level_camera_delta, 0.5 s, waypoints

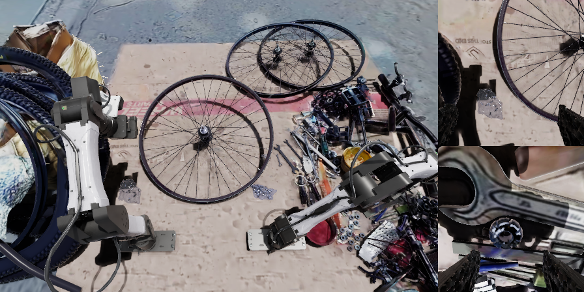R 595 862 334, -2 100 -1, 88 2 48, 57. L -321 613 451, 1 90 44, 100 -3 4, 94. Camera 919, -1 84 54, 100 2 0

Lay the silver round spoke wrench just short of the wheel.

R492539496501488499501 L500500500
